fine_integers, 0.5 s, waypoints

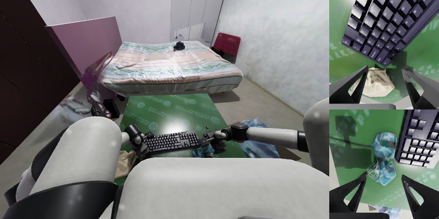R 341 -226 79, -4 9 -100, 95 30 -1, 88. L 325 221 46, 1 -3 -100, -71 -71 1, 83. Base. Camera 63 57 695, 71 1 -71, 1 -100 -1
34117,-22620,7904,-18138,-24632,-763,8756,32489,22112,4645,28813,-11959,261,8291,0,0,0

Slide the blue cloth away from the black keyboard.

34117,-22620,7904,-18138,-24632,-763,8956,32800,22277,4737,28876,-11941,320,8436,-17,-1,-1
